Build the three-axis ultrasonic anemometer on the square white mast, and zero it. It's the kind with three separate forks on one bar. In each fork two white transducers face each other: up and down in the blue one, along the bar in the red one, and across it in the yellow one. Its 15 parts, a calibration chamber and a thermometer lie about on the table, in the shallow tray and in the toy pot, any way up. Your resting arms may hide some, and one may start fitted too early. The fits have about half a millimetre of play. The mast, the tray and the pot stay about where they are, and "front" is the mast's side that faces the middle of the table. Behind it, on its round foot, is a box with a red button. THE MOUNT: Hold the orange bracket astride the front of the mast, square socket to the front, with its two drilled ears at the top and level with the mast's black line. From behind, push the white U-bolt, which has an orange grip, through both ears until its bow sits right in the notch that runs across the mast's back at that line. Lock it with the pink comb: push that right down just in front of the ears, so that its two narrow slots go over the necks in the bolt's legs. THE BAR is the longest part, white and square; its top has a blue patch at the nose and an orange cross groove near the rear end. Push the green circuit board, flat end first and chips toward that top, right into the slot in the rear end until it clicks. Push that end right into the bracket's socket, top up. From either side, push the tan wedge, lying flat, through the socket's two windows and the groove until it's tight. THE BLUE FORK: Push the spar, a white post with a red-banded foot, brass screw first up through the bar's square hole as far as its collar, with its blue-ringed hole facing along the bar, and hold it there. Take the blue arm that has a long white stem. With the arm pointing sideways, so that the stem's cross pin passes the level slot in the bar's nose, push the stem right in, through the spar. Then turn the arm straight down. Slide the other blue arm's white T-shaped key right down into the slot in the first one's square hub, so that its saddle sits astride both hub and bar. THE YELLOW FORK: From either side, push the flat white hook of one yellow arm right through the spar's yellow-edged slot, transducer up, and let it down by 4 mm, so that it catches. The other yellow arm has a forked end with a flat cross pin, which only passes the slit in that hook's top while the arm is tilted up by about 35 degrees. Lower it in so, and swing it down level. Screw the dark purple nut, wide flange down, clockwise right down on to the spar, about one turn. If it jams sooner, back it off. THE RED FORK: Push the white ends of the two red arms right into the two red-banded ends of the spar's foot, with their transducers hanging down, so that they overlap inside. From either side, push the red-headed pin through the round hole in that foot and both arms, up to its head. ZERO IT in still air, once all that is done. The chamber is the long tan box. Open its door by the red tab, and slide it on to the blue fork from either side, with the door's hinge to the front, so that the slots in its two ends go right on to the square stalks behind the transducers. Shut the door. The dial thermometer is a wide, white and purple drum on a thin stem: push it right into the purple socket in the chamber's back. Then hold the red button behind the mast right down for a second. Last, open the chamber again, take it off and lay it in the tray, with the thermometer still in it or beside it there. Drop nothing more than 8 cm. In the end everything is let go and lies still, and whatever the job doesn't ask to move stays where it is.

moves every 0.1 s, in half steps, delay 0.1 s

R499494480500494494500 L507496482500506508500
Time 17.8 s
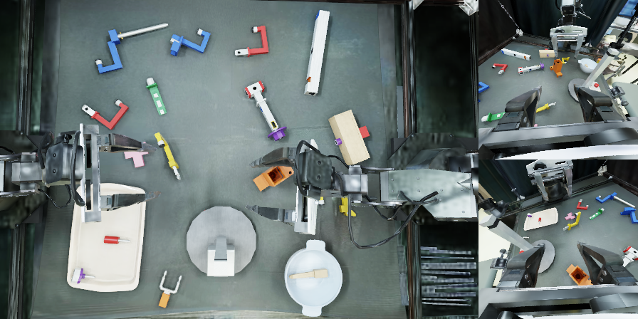C585 R512635250410544502513522597068 L474632257594534504509485401069

R498488462499486488500 L514494465501512518500
R498476436499478482500 L521478445501520524500
R499466420499472480500 L522468435502522528500
R498466434497478486500 L515470451501516520500
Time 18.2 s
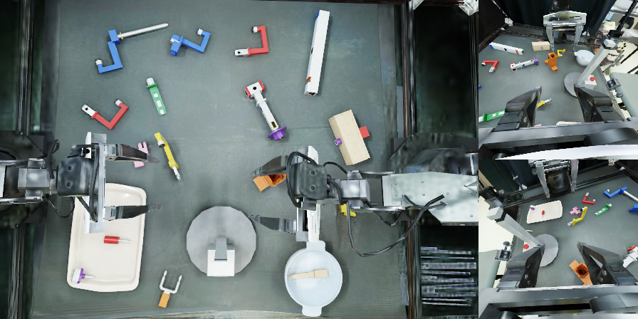C585 R513635244415553495507521598068 L475633250589546496502488401069

R504466436499478486500 L511466453501516516500
R502472458502486492500 L508472469503508510500
R507468448503482488500 L506468458507512516500
R503470456503484490500 L506472466509512512500
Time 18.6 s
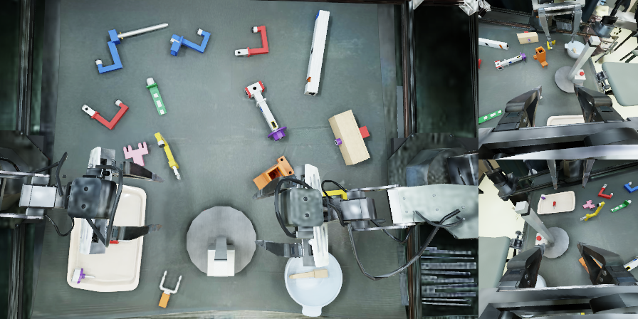C585 R515632235422561485498520598068 L476630242581557488495487401069

R515466443503478486500 L501466456509518518500
R522460435505474482500 L497466448507520524500
R517464447503478486500 L497468456505516518500
R525462446505476484500 L491466450505516520500
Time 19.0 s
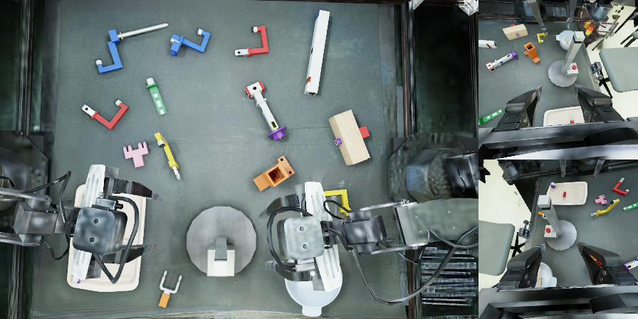C585 R518628226432570478487518598068 L474627235572568483485491401069

R533456446509474479500 L485464449508518526500
R545450439513470475500 L476458439512524529500
R553450441515468475500 L470458440514526531500
R557450453519470475500 L463456444514526531500
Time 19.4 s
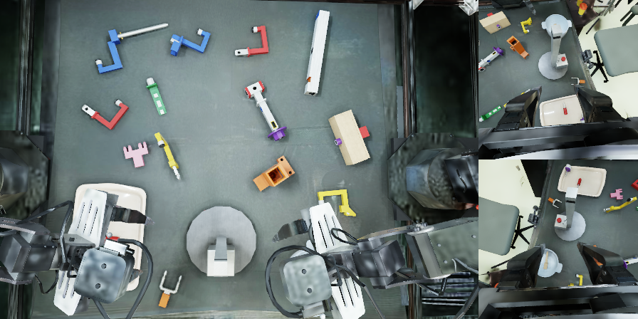C585 R525623218447581474475514596068 L470623225556580480474494404069

R560452460521472475500 L457456448514524529500
R562450468523472475500 L451456455516524529500
R563454474521474477500 L452456461518524527500
R541466486515484485500 L469466476511516517500
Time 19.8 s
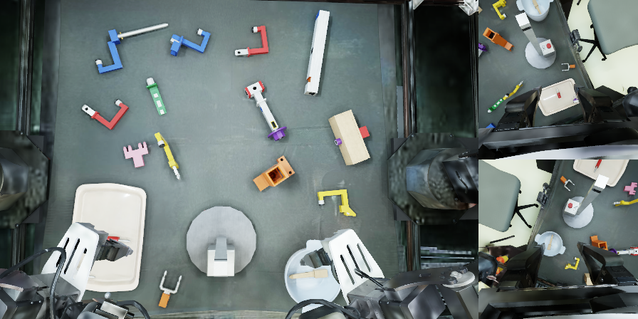C585 R536616212465591478461507592068 L462618217536591481460497409069

R535470490513486487500 L471468482511512513500
R534470494513488489500 L473468486509510514500
R534470494511488489500 L471468484509512514500
R529474490510488491500 L477470487507510510500
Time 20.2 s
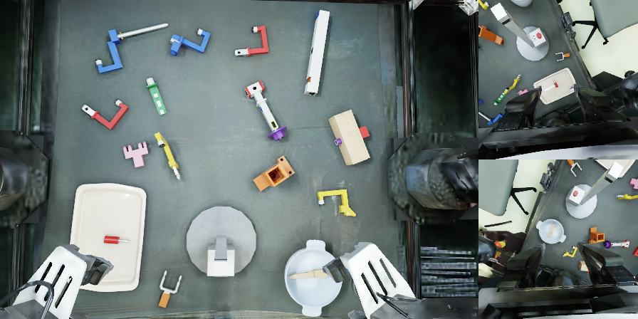C585 R544612212476596484454503589068 L455614214523596485452499412069

R518480493506492496500 L486478493504506506500
R514482493504494496500 L488478493502504504500
R512484495504496496500 L490478495502504502500
R514484495504494496500 L488478493502504504500
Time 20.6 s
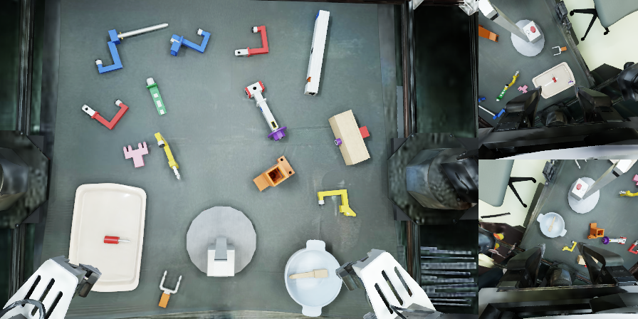C585 R548610212481597488451501587068 L452612212517598488448499415069

R512484495504494498500 L488478495504504504500
R512482495504494498500 L488478495504506504500
R514482495504494498500 L490480495502506502500
R510486495 L494482496
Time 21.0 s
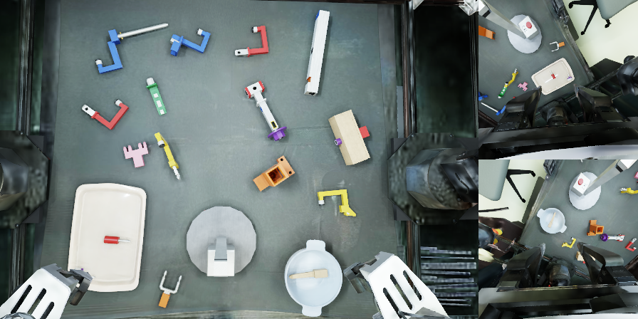C585 R550608212484598491449500586068 L449610212513599491445500417069

R504490494 L500484498
R500490494 L502484500
R498490494 L502486500
R498490492 L502486500
R500490492 L502486498
R500492492 L502486498
R500492492 L502486498
R498492494 L502486498
R498492494 L502486498
R498492494 L504486500
R498492494 L504486500
R498492494 L502486500
R498492494 L504486500
R498492494 L504486498
R500492494 L504486498
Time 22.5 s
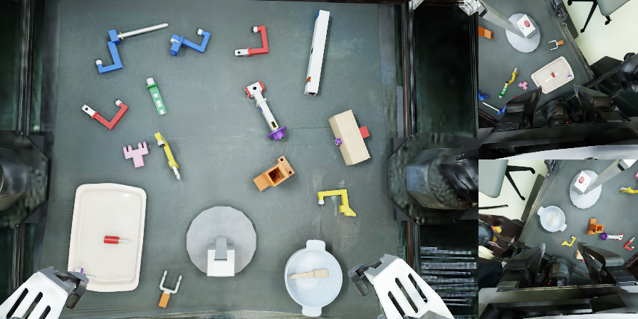C585 R551607212485598492448499585068 L448610211512599491444500417069

R500496496 L502486500
R500496498 L502486498
R500498496 L502486500
R500498496 L504488500
R500496496 L504486500
L502486500
L502486500
L504488500
L502486498
L502486500
L502486498
L502486498
L504488498
L504488500
L504488500
L504486498
L504486498
L504486498
L502488500
L502488500
